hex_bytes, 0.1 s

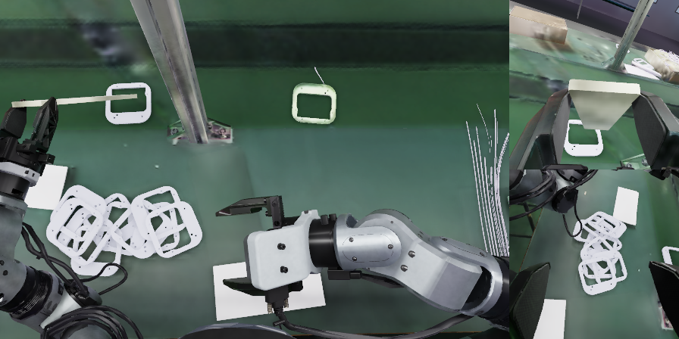R -15 442 26, -87 50 -1, -11 -18 98, 72. L -281 481 216, 12 11 99, 95 -31 -9, 44. Camera 700, 3 97 26, 100 -3 0

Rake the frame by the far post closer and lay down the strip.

8008008008008008001DB8008008007FF808805FFF
